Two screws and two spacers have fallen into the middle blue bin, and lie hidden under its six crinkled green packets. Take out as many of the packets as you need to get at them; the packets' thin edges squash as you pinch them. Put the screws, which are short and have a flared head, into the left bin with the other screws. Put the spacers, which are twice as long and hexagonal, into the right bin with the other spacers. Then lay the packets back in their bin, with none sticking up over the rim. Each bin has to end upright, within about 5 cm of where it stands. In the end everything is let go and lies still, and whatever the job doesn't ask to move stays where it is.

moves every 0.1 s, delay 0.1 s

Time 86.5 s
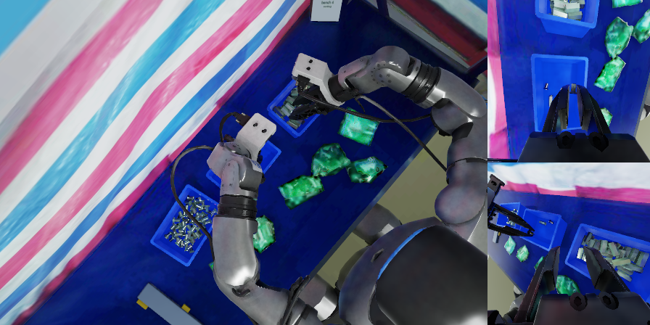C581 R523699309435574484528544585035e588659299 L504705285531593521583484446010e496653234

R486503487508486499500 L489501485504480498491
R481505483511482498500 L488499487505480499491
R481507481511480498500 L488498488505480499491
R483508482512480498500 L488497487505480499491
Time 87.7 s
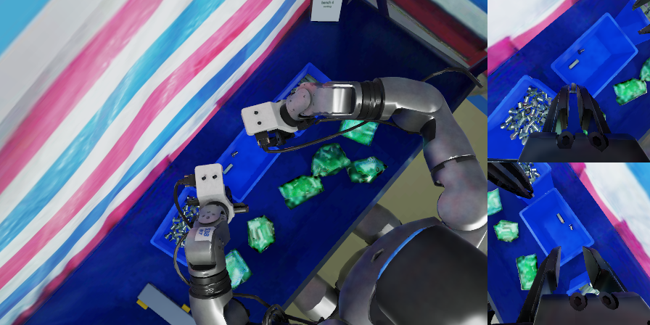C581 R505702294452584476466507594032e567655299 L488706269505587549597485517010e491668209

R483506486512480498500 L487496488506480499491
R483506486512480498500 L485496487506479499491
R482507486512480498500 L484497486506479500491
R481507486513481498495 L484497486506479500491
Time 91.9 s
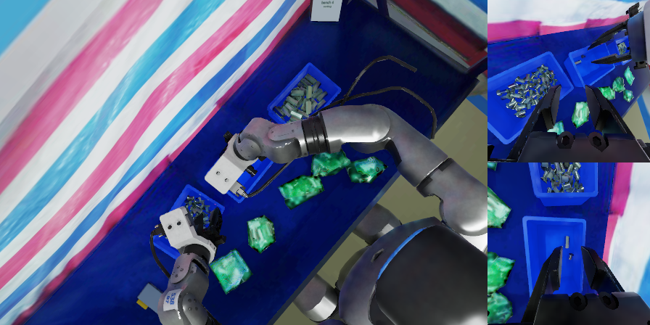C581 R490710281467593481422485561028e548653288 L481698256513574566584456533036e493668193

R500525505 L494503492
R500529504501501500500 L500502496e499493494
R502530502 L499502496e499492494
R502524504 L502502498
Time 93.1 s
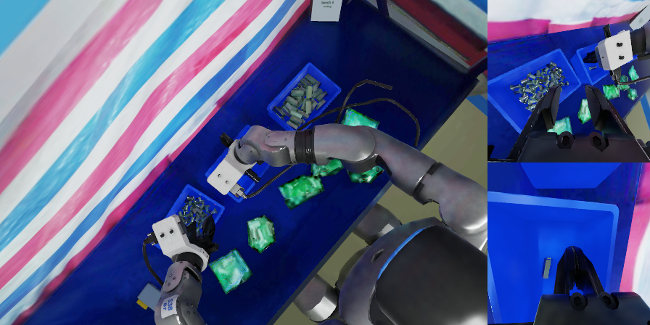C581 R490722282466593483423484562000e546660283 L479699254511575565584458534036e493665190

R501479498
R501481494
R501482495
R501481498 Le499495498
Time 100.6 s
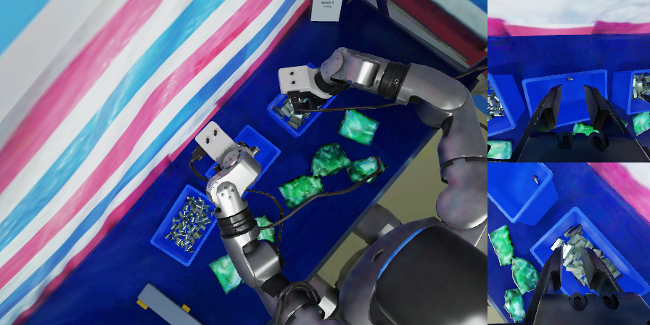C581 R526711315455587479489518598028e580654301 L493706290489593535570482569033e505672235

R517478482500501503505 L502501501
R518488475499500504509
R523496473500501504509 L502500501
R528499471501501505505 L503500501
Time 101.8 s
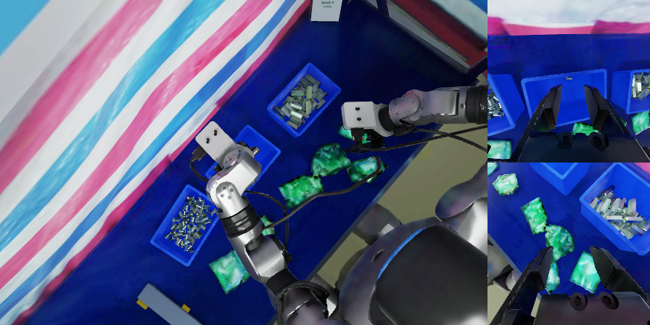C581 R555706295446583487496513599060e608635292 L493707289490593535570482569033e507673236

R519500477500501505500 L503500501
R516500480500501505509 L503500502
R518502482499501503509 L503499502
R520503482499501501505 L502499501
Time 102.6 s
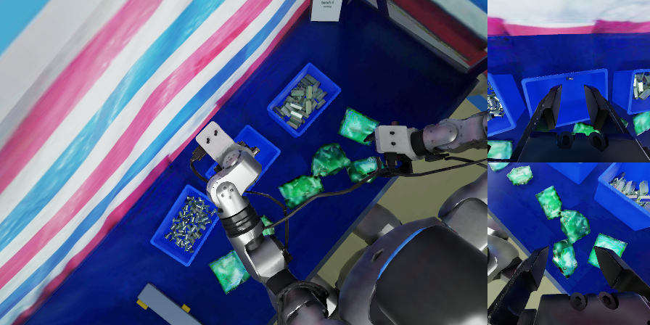C581 R564706286439578490497510599068e608628289 L494707289489593535571482568033e507673236

R514503490499501499500 L502499501
R514503489 L502499501
R515503489 L502499502
R513503491 L502499502
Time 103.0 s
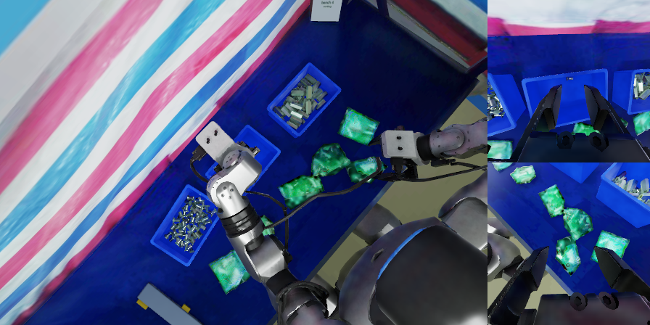C581 R566706284437577491497509600068e608628289 L493707289489593535571482569033e507673236

R510503493498501498500 L502499501
R509504494498501498500 L502499501
R509504494498501497500 L502499502
R508504494498501497500 L502499502
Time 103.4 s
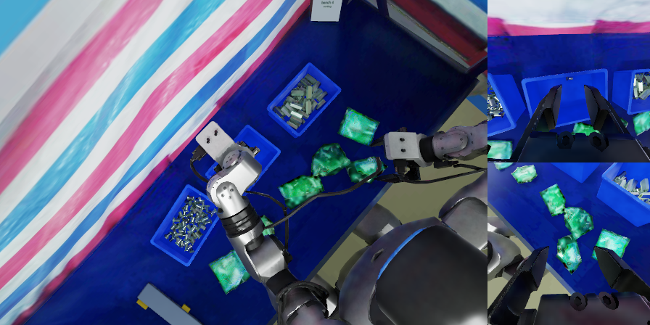C581 R567706284437577491497509600068e608627289 L493707289489593535571482568033e507673236

R508503494498501497500 L502499502
R508503493497501497500 L502499501
R508503493497501497500 L502499501
R508503494497501497500 L502499501
R508503494498501497500 L502499502
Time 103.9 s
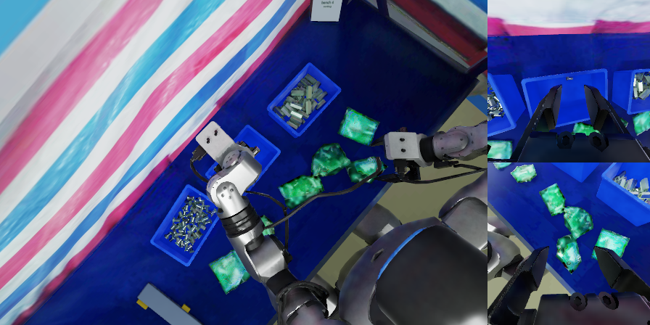C581 R567706284437577491497509600068e608627289 L493707289489593535571482568033e507673236

R508503493498501497500 L502499502
R508503494498501498500 L502499502
R508504494497501497500 L502499502
R508504494497501497500 L502499501
R508504494497501497500 L502499501
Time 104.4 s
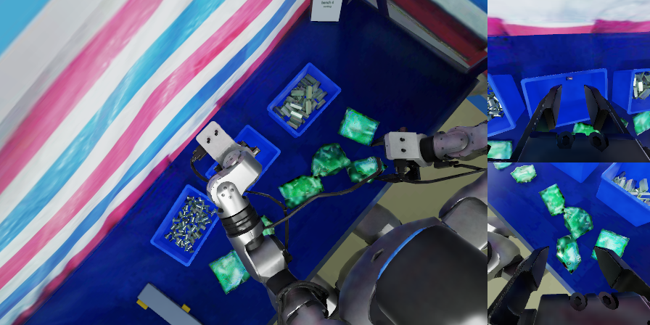C581 R567706284437577491497509600068e608627289 L494707289490593535571482568033e507673236

R507503494498501498500 L502499501
R507503494498501498500 L501499501
R507503494498501498500 L501499501
R507503494497501497500 L502499501
R508503493497501497500
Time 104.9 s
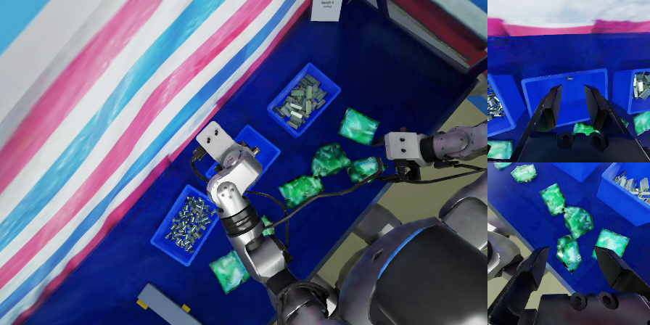C581 R567706284437577491497509600068e608627289 L494707289489593535571483568033e506672236

R508504494498501497500 Le489495494
R507503494498501498500 L502499502e477487488
R507503494498501498500 L505499503e479487490
R507503494497501498500 L510501504
R508504493497501497500 L510502503
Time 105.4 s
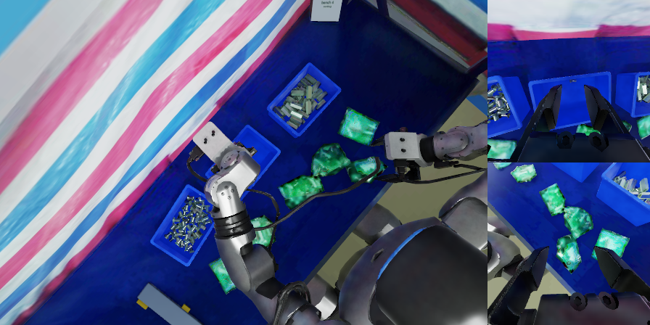C581 R567706284437577492497508600068e608627289 L492707289487593534571485568033e501669233

R508504494497501497500 L503498502
R508504493497501497500 L501497501
R507503493497501498500 L501497501
R507503494498501498500 L500497501
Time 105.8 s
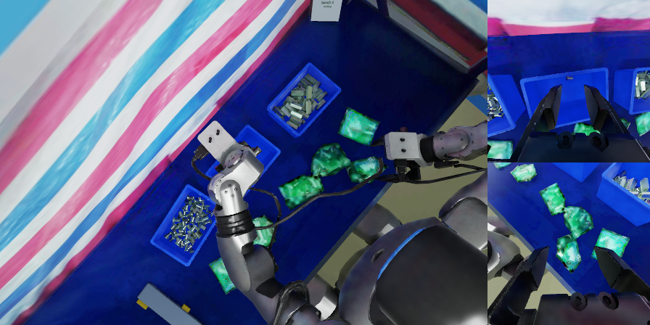C581 R567706284437577491497509600068e608627289 L494707290489593535572484568033e501669233

R507503494498501498500 L500498501
R507503494497501497500
R508504493497501497500
R508504494497501497500
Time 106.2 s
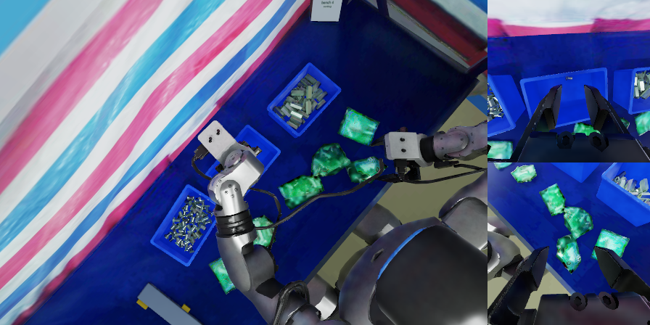C581 R567706284437577491497509600068e608627289 L494707290489593535572483567033e501669233

R507503494498501498500
R507503494498501498500
R507503494498501498500
R507503493497501497500
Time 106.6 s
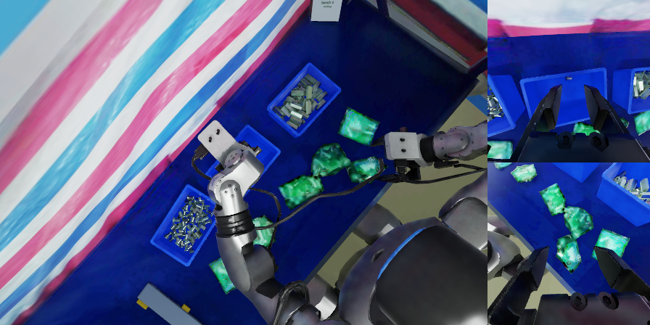C581 R567706284437577491497509600068e608627289 L494707290489593535572483567033e501669233

R508504493497501497500
R506503494498501498500
R506503496
R505502496
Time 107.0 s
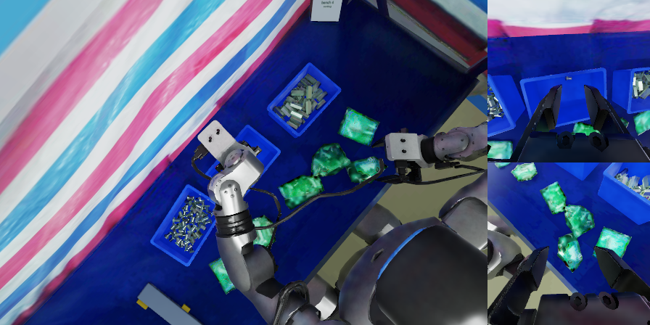C581 R568706283438578491497509600068e608627289 L494707290489593535572483567033e501669233

R505502496
R505502496
R505502496 L500515501501502501500
R505502496 L500530502502504502500
R505502496 L498539501502504504500
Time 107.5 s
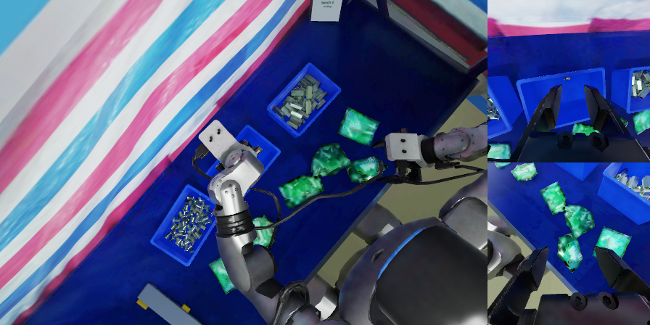C581 R568706283437577491497509600068e608627289 L495709290490592537573481566033e501670233

R505502496 L497540501502504504500
R505502496 L498532500502502503500
R505502496 L499525499e508510499
R504502497 L502515499500501501493
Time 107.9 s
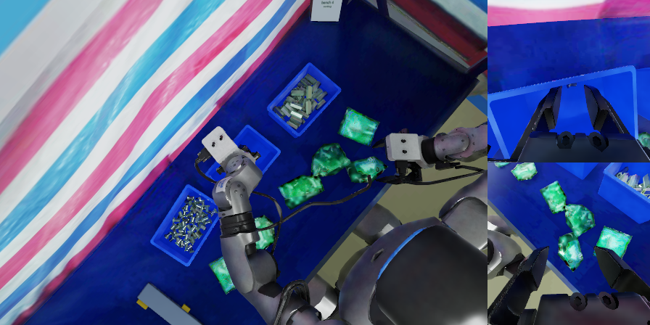C581 R569706283438578491498510599068e608627289 L494722290488591540576482563033e503673232

R502501497 L501507499499501501493
L501506497498501500471
L501507497498500500474
L503505498499500500485
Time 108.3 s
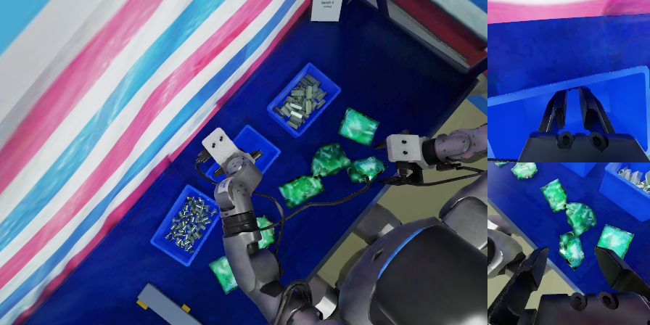C581 R569707282438578491498510599068e608627289 L493722291487591540576483563016e504674232

L503505498499501500486
L502492498499501500486
L502478498
L504457500
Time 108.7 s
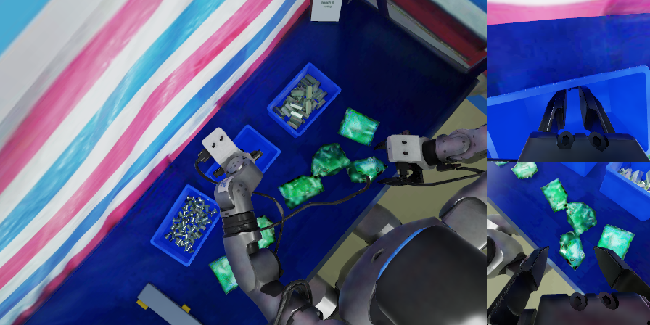C581 R569707282438578491498511599068e608627289 L493720290487591538576485563016e503673232

L503442502
L504458501
L504481500
L502497499
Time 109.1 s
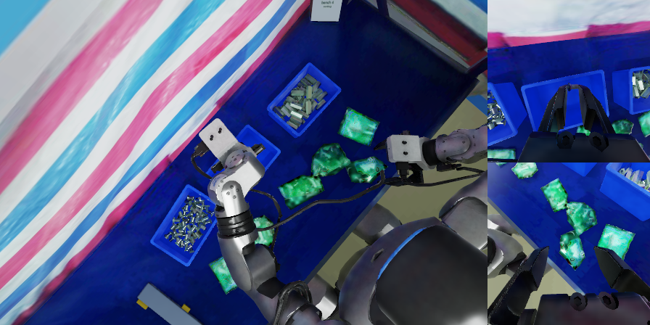C581 R569707282438578490498511599068e608627289 L494705291487591539576484563016e502670233

hold
hold
L493499488504498502490
L484499476508497505490
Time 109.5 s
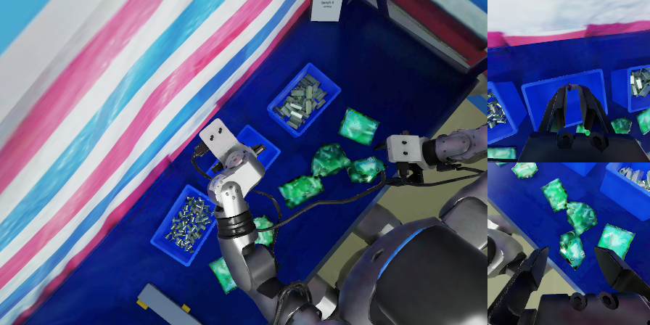C581 R569707282438578490498511599068e608627289 L493706290487591540576484563016e501672230

L482497473510497506490
L483493475511498506490
L482494473511497506490e503518468
L482496473509497505490e505516470
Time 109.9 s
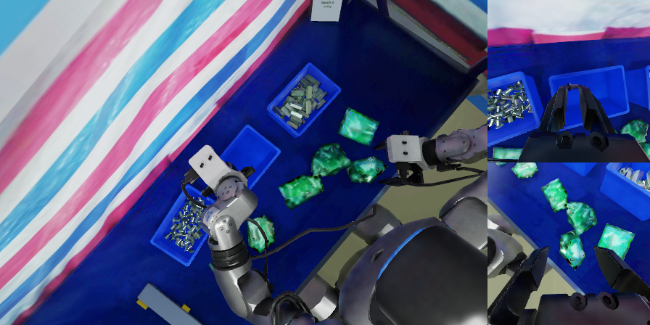C581 R569707282438578490498511599068e608628289 L486706278479585548574482565016e500678219

L478496472506498504490
L475496470503498502490
L478499470
L482505471500499497490
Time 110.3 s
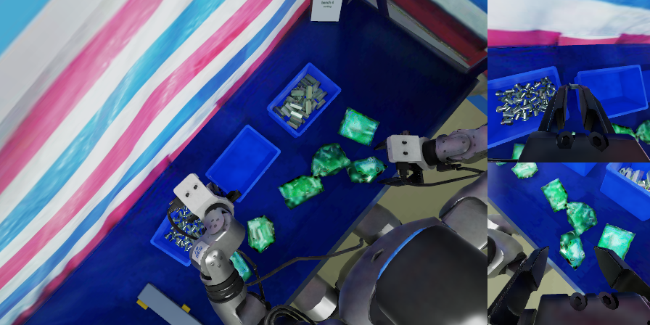C581 R569707282438578490498511599068e608628289 L478705268474582551573482566016e499680209

L482509469499499496490
L484510474499499496490
L489520483
L494531491
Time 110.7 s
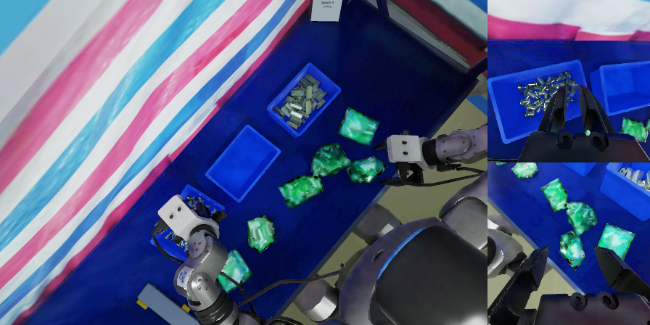C581 R569707282438578490498511599068e608628289 L474707261478583551572479566016e498678202

L495526493498498501514
L496514496498498501510
L499503498499499500509
L500498497
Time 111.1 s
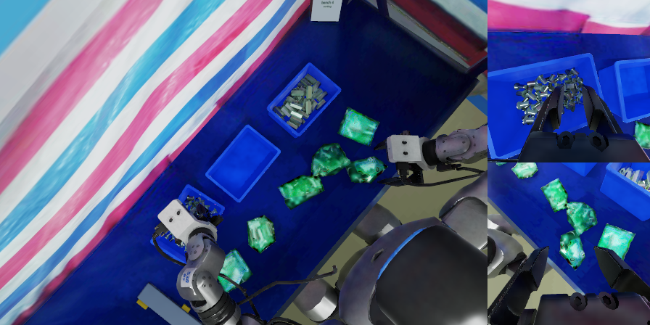C581 R569707282438578490498511599068e608628289 L472713259477583551572479566025e499680201

L505484490500504501512
L511470483501509501511
L517477473501515503517
L523491467501519503512
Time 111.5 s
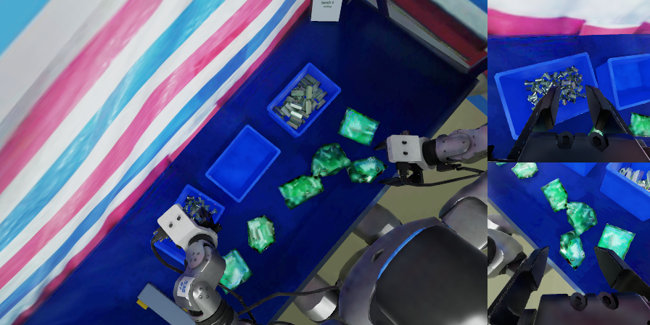C581 R569707282438578490498511599068e608628289 L474707255479583552576481562039e499678198

L517500475501514502507e506492466
L511499474501514505513e507485462
L514500471502516505512
L513502477502513504506
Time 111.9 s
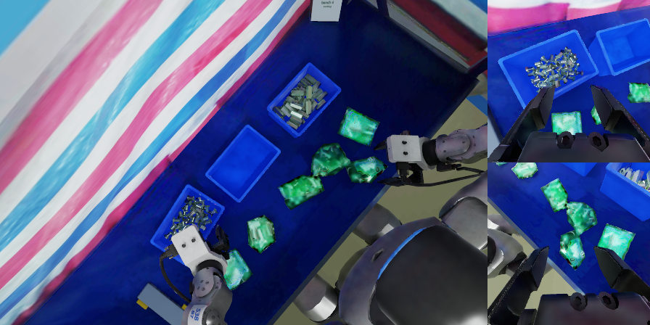C581 R569707282438578490498511599068e608628289 L481706245489582556587481545056e501674186

L508497480503512505512
L508497480503512505512
L508500475501512506507
L503497487502508505500
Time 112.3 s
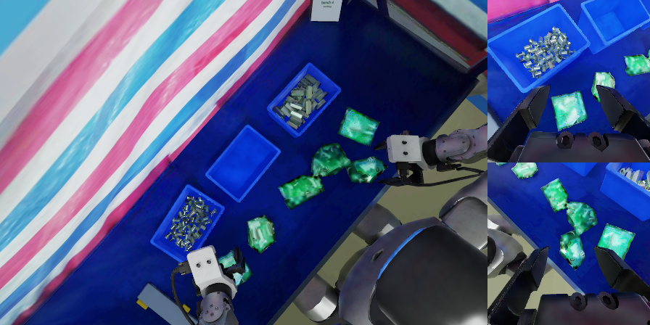C581 R569707282438578490498511599068e608628289 L487707237497581559594482529070e506669174

L500497489501506505512
L501499488500506504512
L502501485499506503507
L501499488500505504500
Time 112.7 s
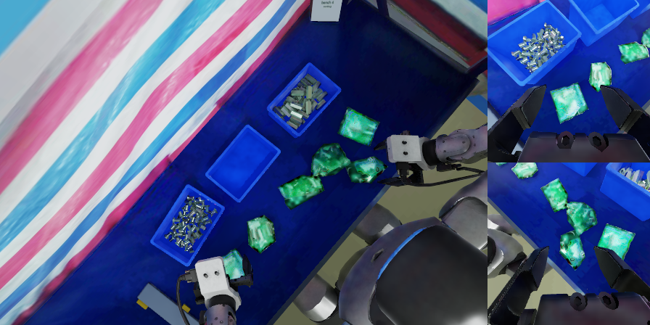C581 R569707282438578490498511599068e608628289 L490707233501579561597485519081e509665169

L500500489500504503500
L500500489500504503500
L500501489500504503500
L500501488499503503500
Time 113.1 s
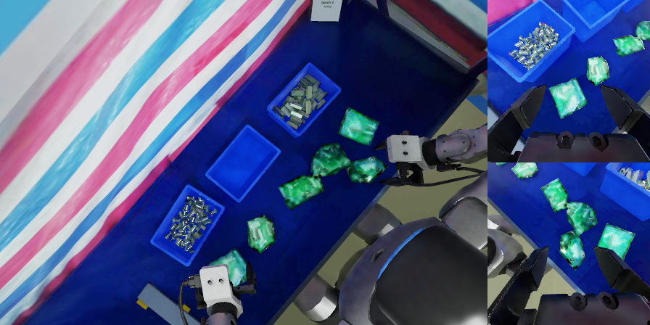C581 R569707282438578490498511599068e608628289 L491706230503578562598486514081e512663167

L500501491499502503500
L499501493
L498502495
L498502494
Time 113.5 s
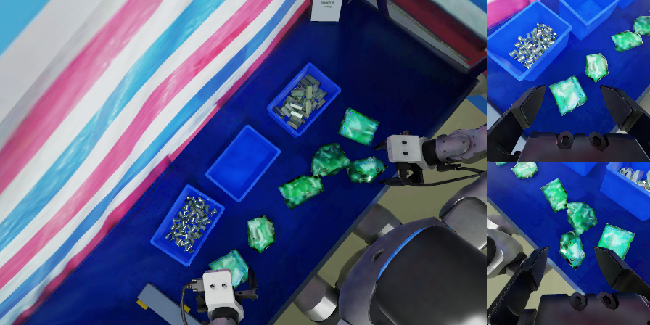C581 R569707282438578490498511599068e608628289 L492706229503578563599488510081e513661165

L498503494
L498503494
L498503494
L498503494
L498503494
L498503494
L498503494
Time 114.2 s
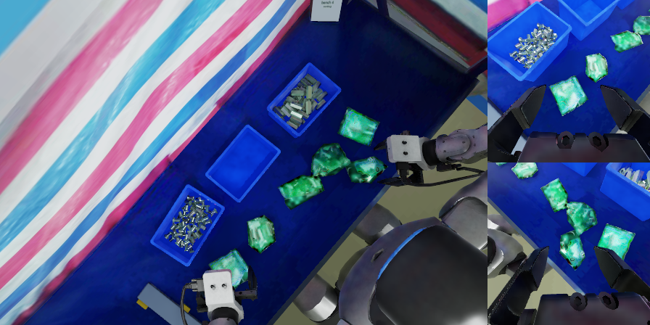C581 R569707282438578490498511599068e608628289 L492706229503578563599489510081e513661165

L498502496
L499501498
L499501498
L500501498
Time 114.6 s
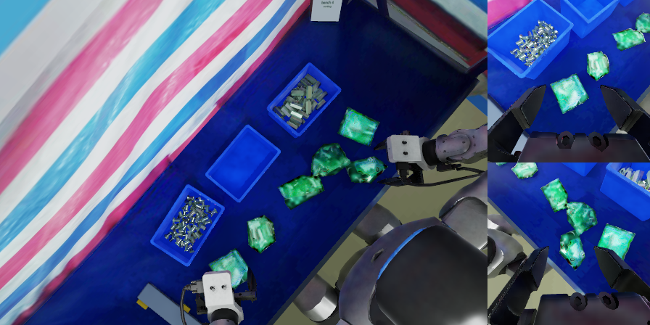C581 R569707282438578490498511599068e609628289 L491706228502579562599489511081e514661165

L500501498
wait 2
R499515500503500494500 L499515500494495502500
R499530499506499488500 L498529501488490504500
R499538499508498486500 L501539501485488503500
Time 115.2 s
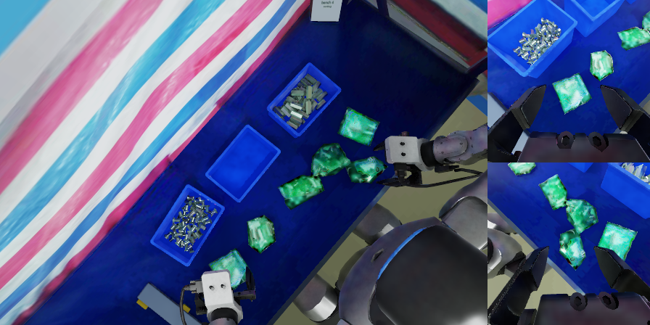C581 R568711281442581492500509600068e610632289 L489710229494581558598495517081e513664166

R501539500509498485500 L505543497483488501500
R503531501507498490500 L507539494487493500500
R505524502505498494500 L508533492492497499500
R505513505503499497490 L506520493496500499491
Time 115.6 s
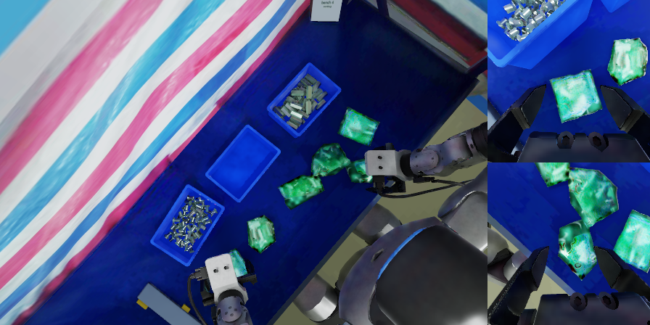C581 R568722280452588496499504600068e612643290 L490721229488588546596499528081e511671171

R503506503502500499490 L502508498499500500491
R506505501500500497460 L503504498498501499460
R505504499499500497460 L504504497498501499460
R505501498499499497460 L504504497498500499460
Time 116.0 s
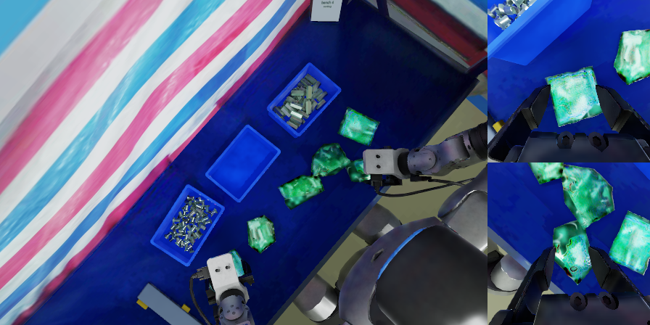C581 R567723282451587500499500600047e613644290 L490723229486588546596500528065e512671171

R505501498499499497460 L503503497498500499460
R504493499499499497460 L503495497498500498460
R503485500498500498490 L503487498
R499467501493501503490 L501468501504500495490
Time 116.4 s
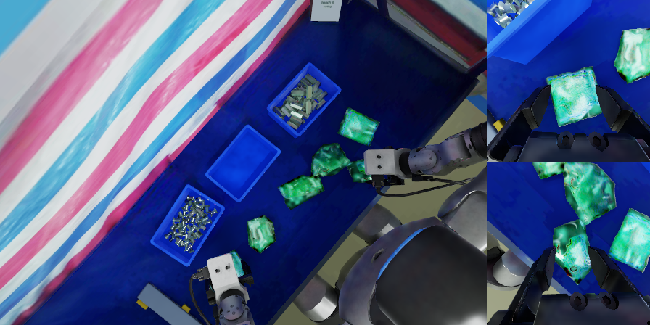C581 R570722282455589499498500600047e611639290 L490722228487589544596499529065e511670171

R492452502489501510490 L499453505511501492490
R488444503486502513490 L498445505514500490490
R485443501485502515490 L498443507516500489490
R488463499489502511490 L499461506511500493490
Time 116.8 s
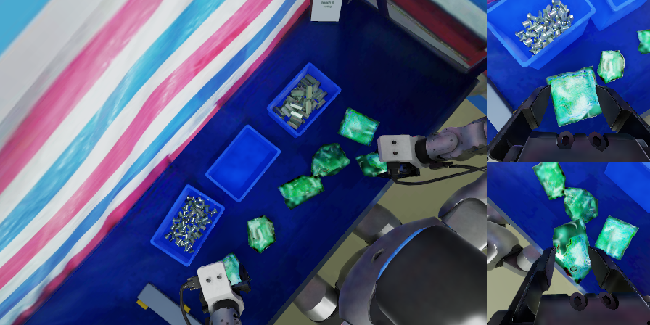C581 R570707283449585489498511599047e607626289 L489708228494584554595488529065e511666169

R492482499494502507490 L500481503505500497490
R495495499497501504490 L501495501
R498498501 Le498494499
R499499502
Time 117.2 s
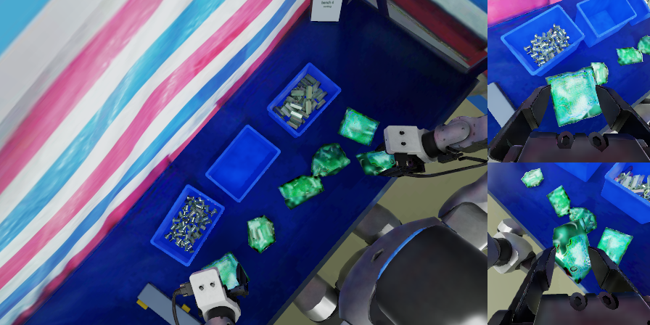C581 R567700283442580483498519598047e604620287 L489701229497581559594483528065e510664168

R499500502 L500498502
R499500502 L500498502
R499499502
hold
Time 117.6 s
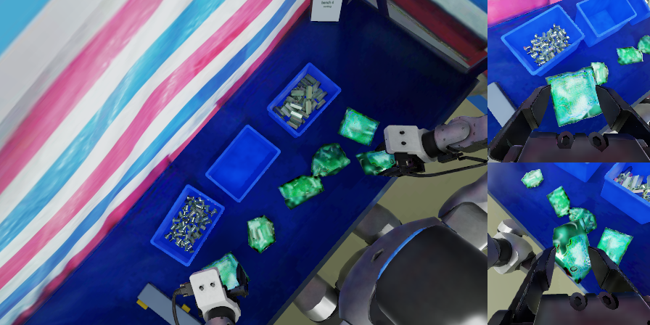C581 R567700283442580483498519598047e604620287 L489701229497581559594483528065e510663168

hold
R499499502
hold
hold
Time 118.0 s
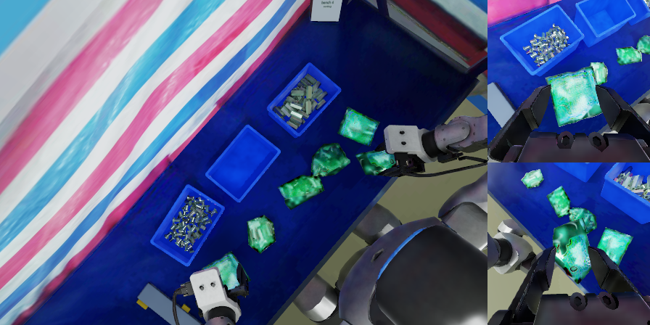C581 R567700283442580483498519598047e604620287 L489701229497580559594482528065e510663168

hold
hold
L501500515501500501490
L504501530501499503490
L509503538501499502490
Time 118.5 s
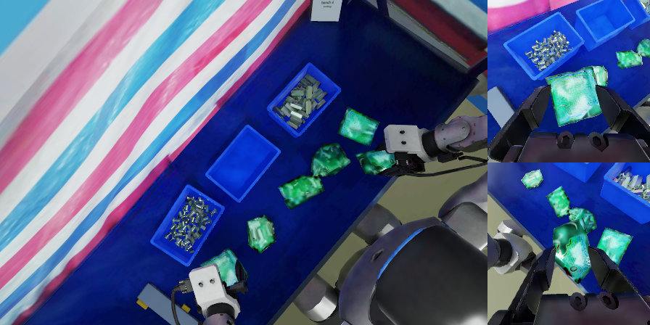C581 R567700283442580483498519598047e604620287 L487699235493578562595487528065e507664170

L512508522
L512509522498499499490
L510507528499498501490
L512504539501499502490
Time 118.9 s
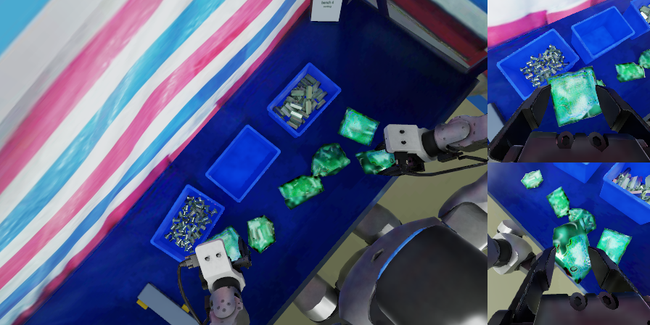C581 R567700283442580484498519598047e604620287 L489700244490578562595489530065e502668177

L511507524
L510507524499500500490
L508506530500499502490
L510503541502499503490
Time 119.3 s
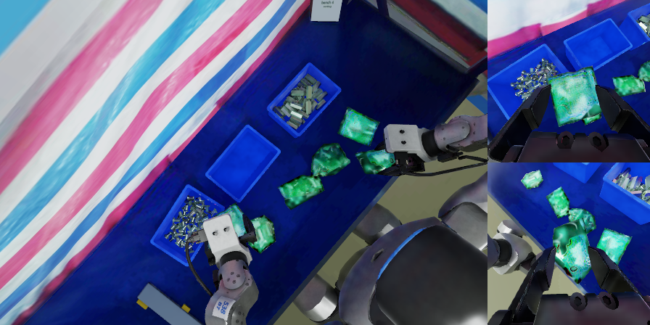C581 R567700283442580484498519598047e604620287 L491700257486576564595491531065e498672189

L508505525
L507505525498500502490
L506503531497499503490
L509501541498500503490
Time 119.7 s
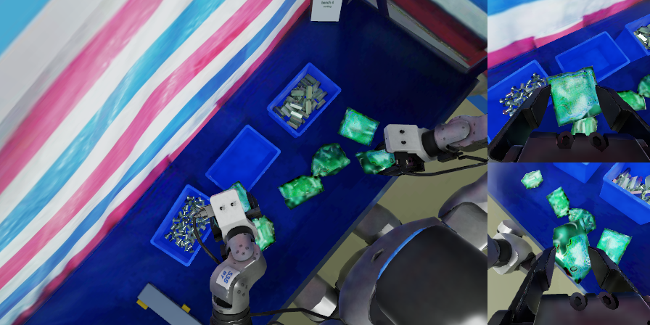C581 R567700283442580484498519598047e604620287 L493701267483575563594494533065e497675199

Re505501497 L506504525497500502490
Re505501497 L505505525492500500490
R503502497 L504503531487500500490
R506504494498501497490 L508502531487501498490
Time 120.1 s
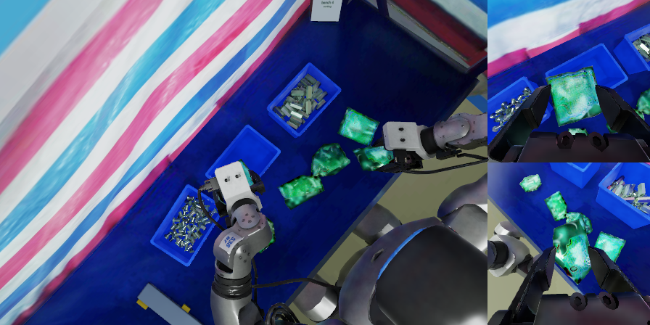C581 R567700284441579485498517598047e605620286 L495701280482579558594496534065e497675214

R502502496 L505518519486501498490
R501502497 L504528515487501498490e514499530
R501502497 L503534512490501500490e515504521
R501501498 L499536506493501501490
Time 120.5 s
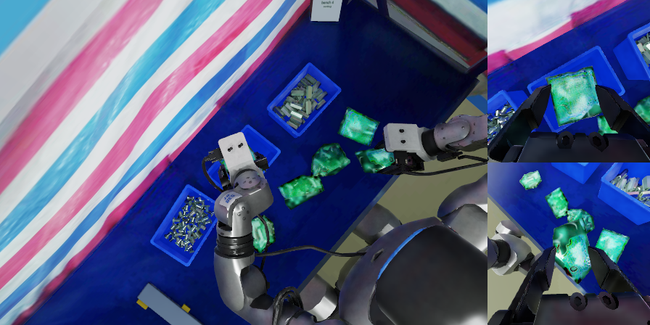C581 R567700284442580485499518598047e605620286 L498710286487589545594496534065e499673225

R501501498 L495535502496500503490
R501501498 L500537503497502501490
R501501498 L501522504499502502514
R501501498 L501507505500502502508
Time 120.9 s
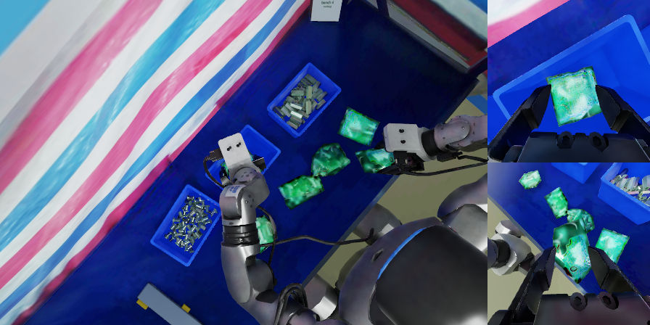C581 R567700284442580485499518598047e605620286 L496721285486591540593498536065e501675227

R501501498 L503497504501503502506
R500501498 L504495503500503501500
R485501499 L504481504505503503500
R470501500499500499490 L504468504509502504500
